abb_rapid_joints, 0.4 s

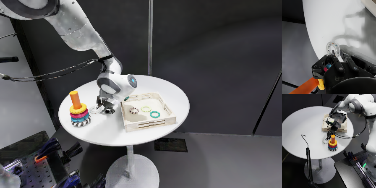R joints 8 37 -1 -117 59 124 121, 488 207 24, -23 67 -70, 23 -66 -71, 29. Camera 183 -488 530, 60 64 -49, 72 -69 -1
MoveAbsJ [8.1,37.1,-0.8,-117.4,58.8,123.7,121.4], vmax, fine, tool0;
g_MoveTo 29.2;

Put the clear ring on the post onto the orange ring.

MoveAbsJ [8.2,37.6,-1.0,-117.3,58.6,123.9,121.0], vmax, fine, tool0;
g_MoveTo 15.5;
